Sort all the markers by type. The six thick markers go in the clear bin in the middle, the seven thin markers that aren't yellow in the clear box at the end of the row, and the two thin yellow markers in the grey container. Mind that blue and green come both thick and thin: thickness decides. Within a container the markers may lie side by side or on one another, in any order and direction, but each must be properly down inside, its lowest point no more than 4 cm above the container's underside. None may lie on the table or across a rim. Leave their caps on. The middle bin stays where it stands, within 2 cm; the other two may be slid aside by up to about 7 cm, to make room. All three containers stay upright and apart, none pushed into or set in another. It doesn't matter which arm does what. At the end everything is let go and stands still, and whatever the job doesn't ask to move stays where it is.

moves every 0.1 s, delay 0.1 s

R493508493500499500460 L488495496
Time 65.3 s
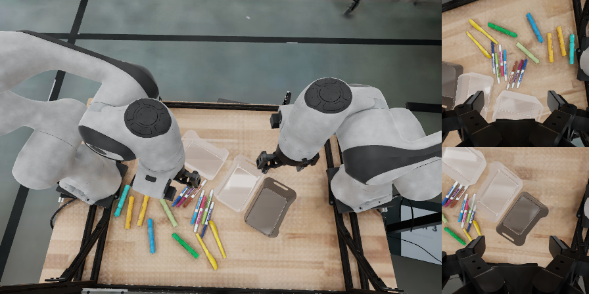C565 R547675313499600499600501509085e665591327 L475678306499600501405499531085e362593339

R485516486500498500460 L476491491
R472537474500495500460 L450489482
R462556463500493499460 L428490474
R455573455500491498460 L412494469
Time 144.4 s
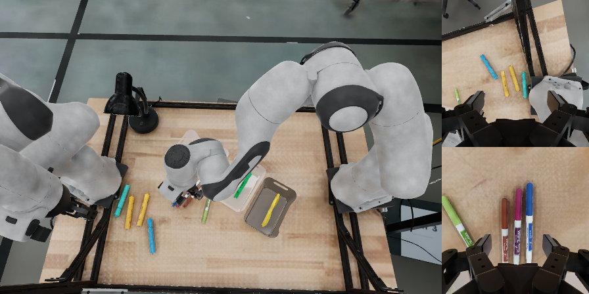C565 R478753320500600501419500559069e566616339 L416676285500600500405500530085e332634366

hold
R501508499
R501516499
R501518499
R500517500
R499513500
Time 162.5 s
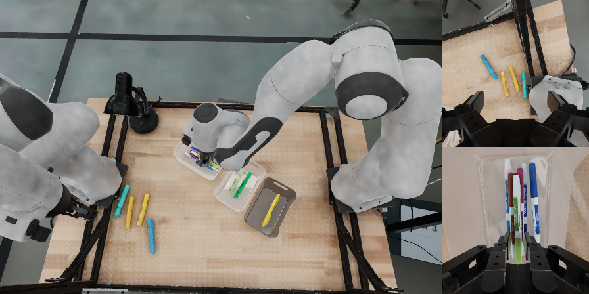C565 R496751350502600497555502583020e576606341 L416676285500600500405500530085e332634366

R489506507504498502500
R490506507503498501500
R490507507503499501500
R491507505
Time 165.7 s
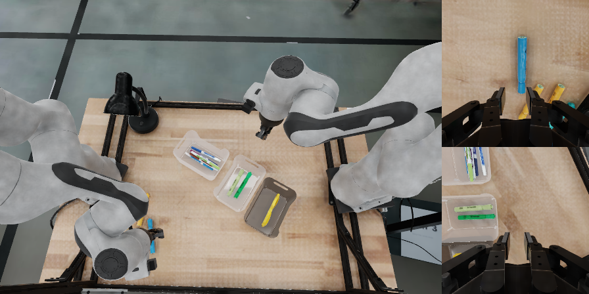C565 R546703356502600502556497583021e641584314 L447742281499595532402505481030e392588302

R529497493498497502500 L498518486493499503500e520506485
R517502494497497501500 L500514491495499501500
R509503495497498500500 L503509494497500501500
R505502496497498500500 L505505496
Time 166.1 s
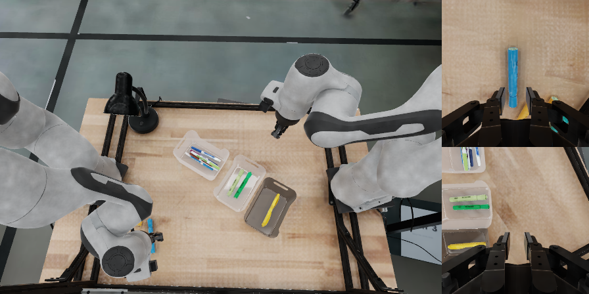C565 R555701355500600503555498583021e653588309 L445748278494596527402500478030e401589300

R504501497497498500500 L507502496
R503501497497498500500 L507500494
R503501497497498500500 L507499493497502500500
R502500498 L507499493497501500500
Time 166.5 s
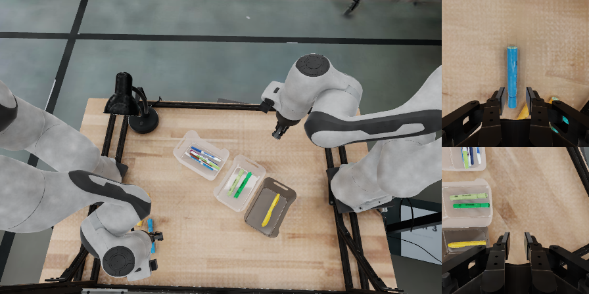C565 R555701355500600501555499584021e654588308 L445749279494596528402501478030e400590298

R502500498 L506499494
L504500496
L502500498
hold
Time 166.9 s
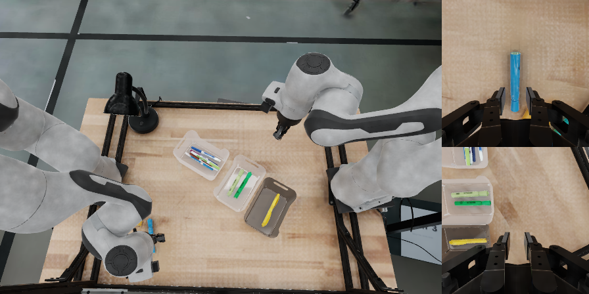C565 R556701354500600500554500584021e654588308 L446748277494597525402500479030e401590298

hold
hold
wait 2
L499510502
L499520503500501500500
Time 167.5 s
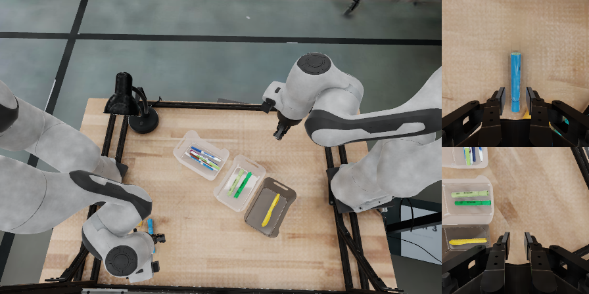C565 R556701354500600500554500584021e654588308 L446749277494597525402500479030e401591297

L500523506
L502522509
L504516507
L504512503
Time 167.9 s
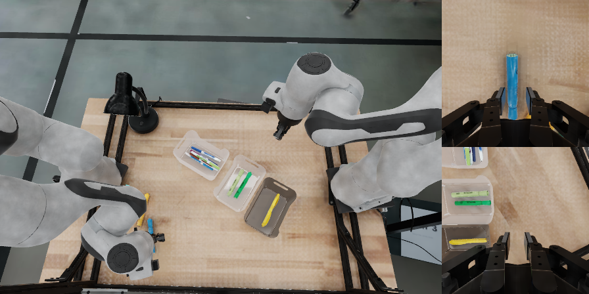C565 R556701354500600500554500584021e654588308 L445754278494597525402499479030e401594290

L504508500
L503506499
L503504499
L502503499
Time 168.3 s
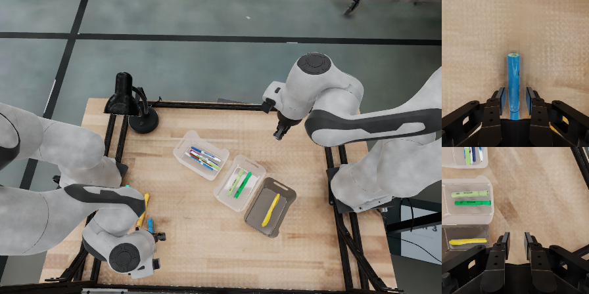C565 R556701354500600500554500584021e654588308 L445757280495596526402500480030e401596286

L502503499
L502503499e497504493
L502502498500500500470e497504494
L503501498500501500470
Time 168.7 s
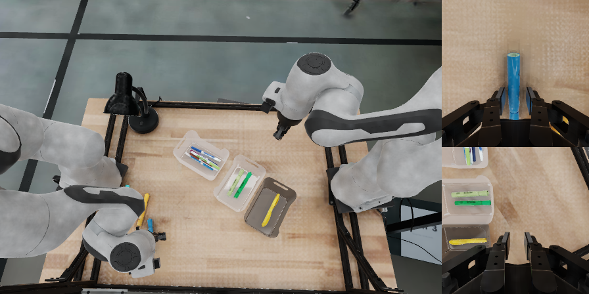C565 R556701354500600500553500584021e654588308 L445758280494597525402500479028e402597285

L502500497500501499474
L501500497500501500483
L501493495500500500484
L501487493500500500484
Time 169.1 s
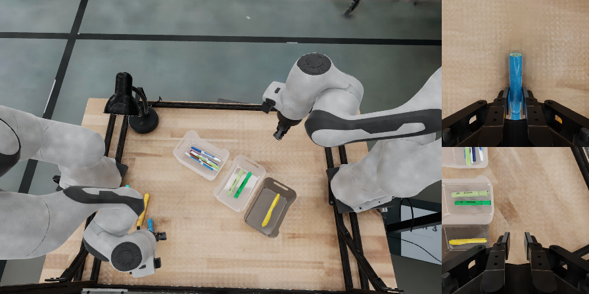C565 R556701354500600500553500585021e654588308 L446758280494597525402500480016e401597284

L502472490500500500484
L499459488
L493465490
L486477493499497504490e501481539
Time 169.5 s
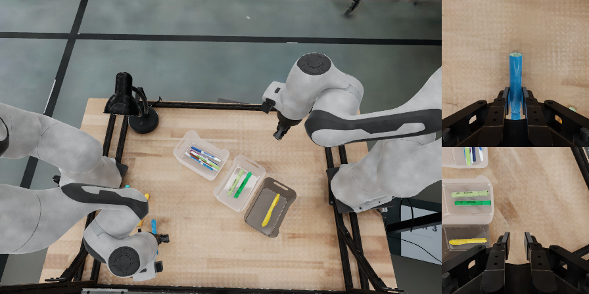C565 R556701354500600500553500585021e654588308 L450752277499596527402504483016e398595288

L482490499499497505490e505488525
L484496505500498504490
L487499507501498503490
L488499507501498503490
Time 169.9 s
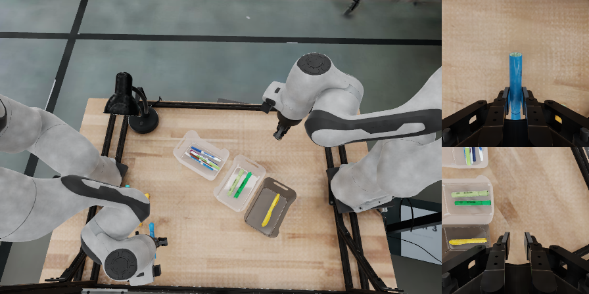C565 R556701354500600500553500585021e654588308 L450748275498597525402502482016e397591294

L488499506501498503490
L490499504501498503490
L492499502
L496500500
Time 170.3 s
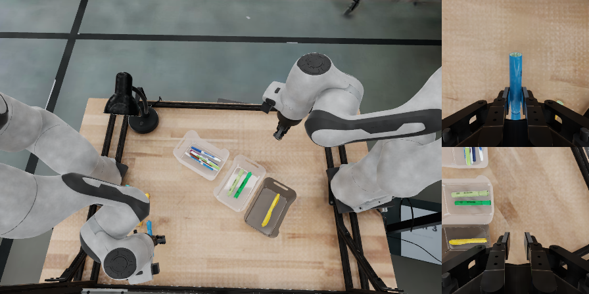C565 R556701354500600500553500584021e654588308 L447748276496596526402501481016e397591296

hold
hold
hold
L502500501
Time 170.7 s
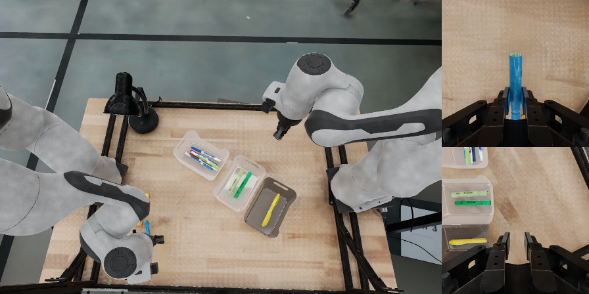C565 R556701354500600500554500584021e654588308 L446747276494597525402499480016e398590298

L502500501
L502500501
L502500501
L502500501
L502500501
L502500501
L512493506500503500490
L522485511499506500490
L539476522497512501490
L548470528494518504490
L555469534492525506490
